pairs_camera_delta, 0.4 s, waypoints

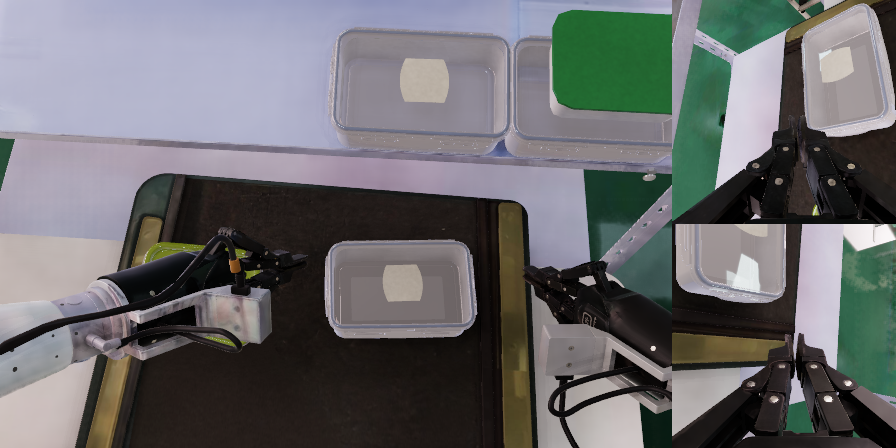R 238 61 912, -44 -34 83, -2 -92 -39, 0. L -45 43 865, 69 -20 69, 1 96 27, 0. Camera 1060, 0 -39 -92

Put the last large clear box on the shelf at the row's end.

R: position x=+7 y=+32 z=+85 rotation rx=-0.5 ry=+2.7 rz=+1.3 | L: position x=-1 y=+48 z=+74 rotation rx=-1.4 ry=-5.7 rz=-2.4
